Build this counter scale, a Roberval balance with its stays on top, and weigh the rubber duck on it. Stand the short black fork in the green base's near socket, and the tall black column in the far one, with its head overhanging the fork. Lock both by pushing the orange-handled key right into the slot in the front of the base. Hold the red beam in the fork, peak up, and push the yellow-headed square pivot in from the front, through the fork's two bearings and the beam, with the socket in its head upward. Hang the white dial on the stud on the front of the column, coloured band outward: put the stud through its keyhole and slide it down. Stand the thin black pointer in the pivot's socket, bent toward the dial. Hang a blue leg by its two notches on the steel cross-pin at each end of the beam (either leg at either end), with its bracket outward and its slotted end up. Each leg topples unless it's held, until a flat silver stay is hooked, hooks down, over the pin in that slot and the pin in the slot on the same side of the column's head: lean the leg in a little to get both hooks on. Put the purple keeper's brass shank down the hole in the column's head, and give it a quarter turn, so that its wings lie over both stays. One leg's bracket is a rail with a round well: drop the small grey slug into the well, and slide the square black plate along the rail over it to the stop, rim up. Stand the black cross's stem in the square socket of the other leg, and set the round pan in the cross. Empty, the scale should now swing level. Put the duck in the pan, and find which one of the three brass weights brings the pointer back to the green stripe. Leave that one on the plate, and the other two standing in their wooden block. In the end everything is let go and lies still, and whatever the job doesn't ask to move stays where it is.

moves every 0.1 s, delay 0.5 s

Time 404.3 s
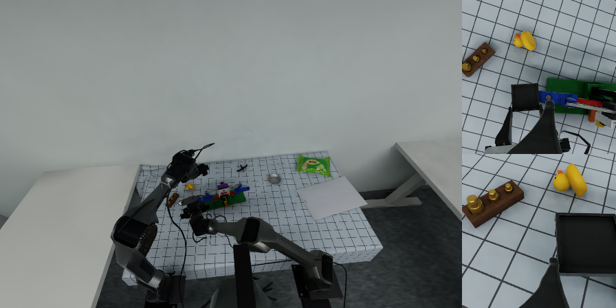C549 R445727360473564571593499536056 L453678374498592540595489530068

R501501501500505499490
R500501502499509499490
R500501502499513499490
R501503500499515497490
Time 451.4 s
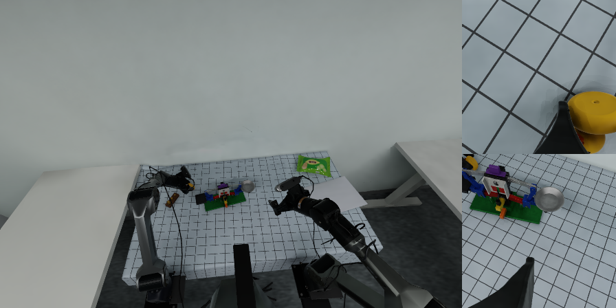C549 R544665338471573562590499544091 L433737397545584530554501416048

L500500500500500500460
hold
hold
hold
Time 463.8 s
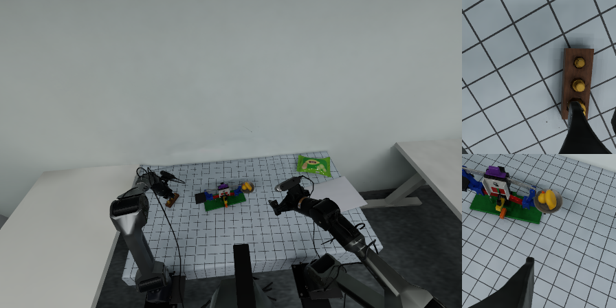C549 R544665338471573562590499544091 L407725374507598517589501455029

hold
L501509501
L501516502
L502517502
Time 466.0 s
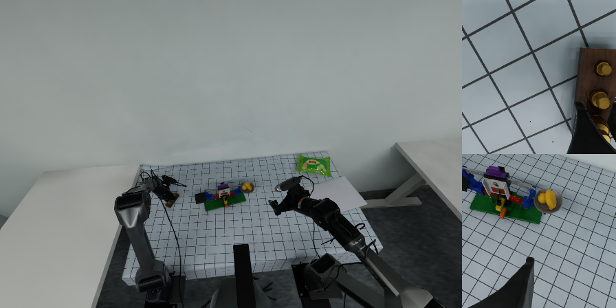C549 R544665338471573562590499544091 L406736376506599516590501457023

hold
hold
L500500500500500500493
L499500500500500500493
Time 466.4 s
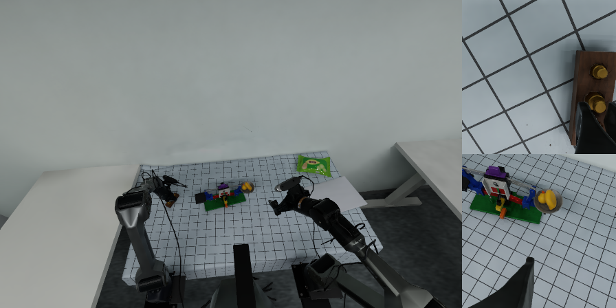C549 R544665338471573562590499544091 L407737375506599516590501456016

hold
hold
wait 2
L500500500500500500491
L500500500500500500491
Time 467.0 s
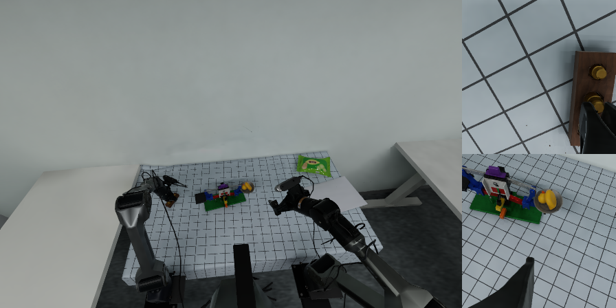C549 R544665338471573562590499544091 L407737375506599516590501456010

L500500500500500500492
L500500500500500500492
L500500500500500500492
hold
hold
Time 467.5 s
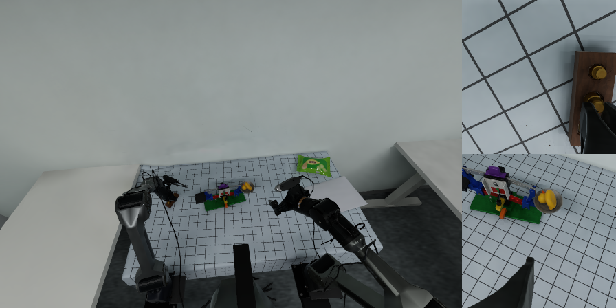C549 R544665338471573562590499544091 L407737375506599516590501456009

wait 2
L500489500
L501479500
L507471498500503500492
L512467498500505501492
L523469497501510501492
L532472495501513501492
L526480495500511501492
L528483492499513502492
L531484490499514502492
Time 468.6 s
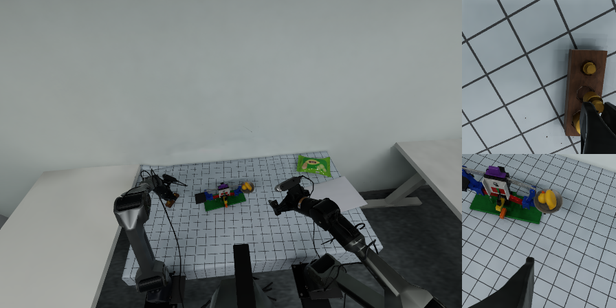C549 R544665338471573562590499544091 L409731375507599516589501455009

L532483489499515502492
L535482489500516502492
L537481488500517502492
L535482489500516502492
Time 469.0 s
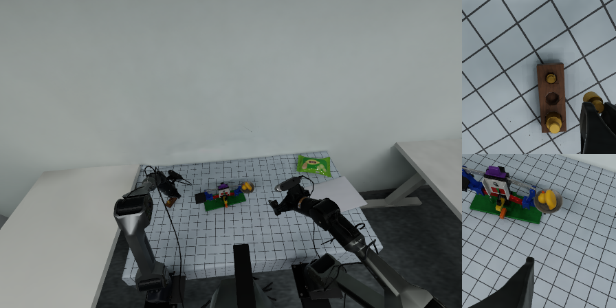C549 R544665338471573562590499544091 L419723374508598516582502443009

L536481489499516502492
L536481489500516502492
L529482492500514502492
L527484495501512502492
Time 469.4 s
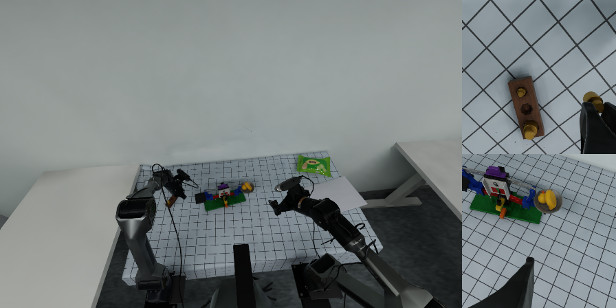C549 R544665338471573562590499544091 L432718372510598515571504430009

L524486496501511502492
L518489497501509502492
L514495499502506501492
L510500501502505501492
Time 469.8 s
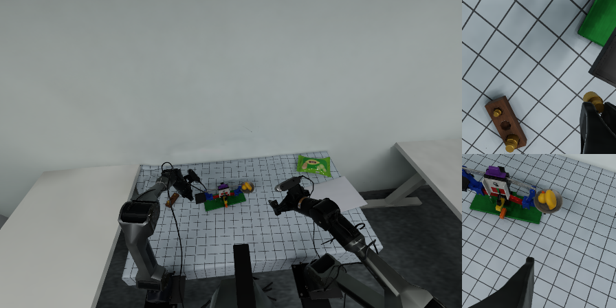C549 R544665338471573562590499544091 L442715368511599512560503420009

L507501502502503501492
L504504502
L502508502
L501510502
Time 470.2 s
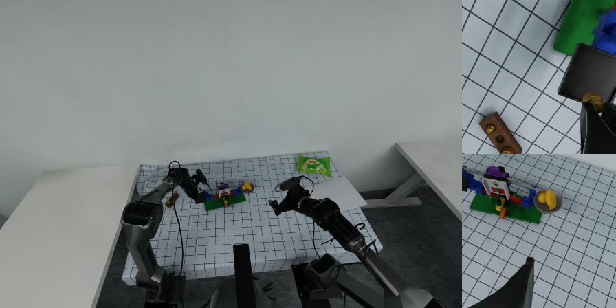C549 R544665338471573562590499544091 L449713367510599511553504415009

L500509501
L500509501
L500509501
L500510501
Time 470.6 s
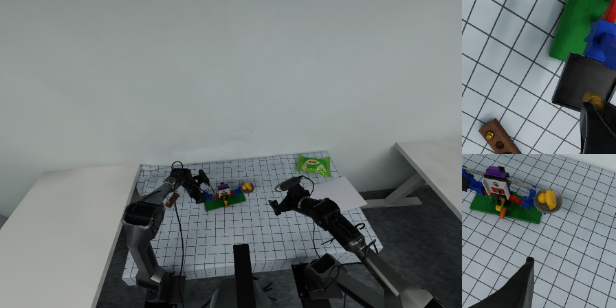C549 R544665338471573562590499544091 L451713367511599512551505414009

L500507501
L500504501
L501502501
L501502501
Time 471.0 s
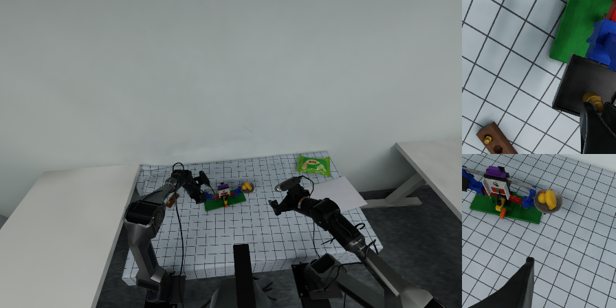C549 R544665338471573562590499544091 L451716367510599512551505414009

hold
hold
hold
hold
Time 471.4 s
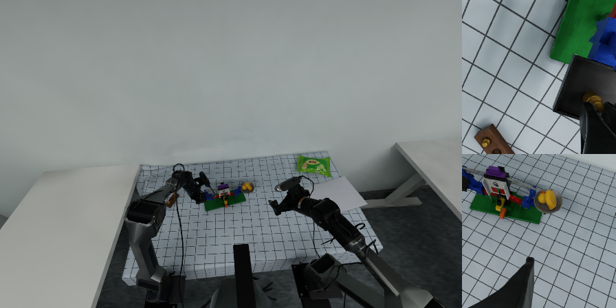C549 R544665338471573562590499544091 L451718367510599512551505414009

hold
L500500500500501500518
L500500500500501500518
L500500500500500500513
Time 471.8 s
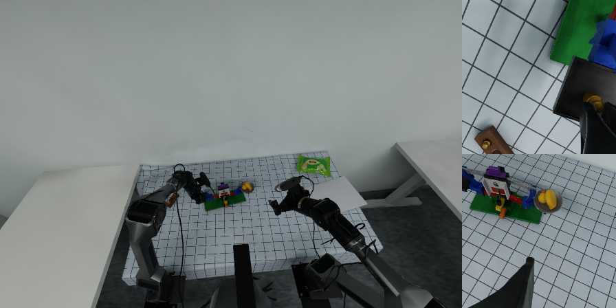C549 R544665338471573562590499544091 L451718367510599512551505414011

hold
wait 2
L499489499
L497479497
L496470496
